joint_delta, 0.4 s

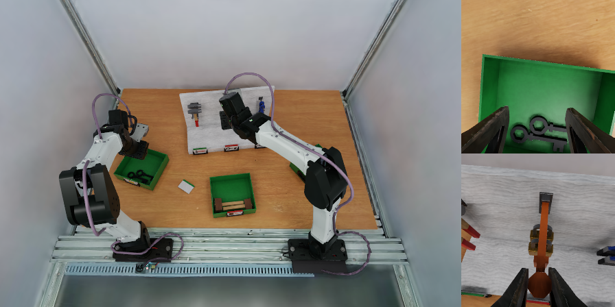R joints 42 110 95 -26 23 18, 444 1 218, 77 18 -61, 22 -98 0, 18. L joints 11 91 63 -43 4 23, 345 358 101, 33 0 -94, -21 -97 -8, 50. Camera -156 5 951, 50 0 -86, 0 -100 1

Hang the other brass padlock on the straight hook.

R500500500500500500499 L570631659336491621500
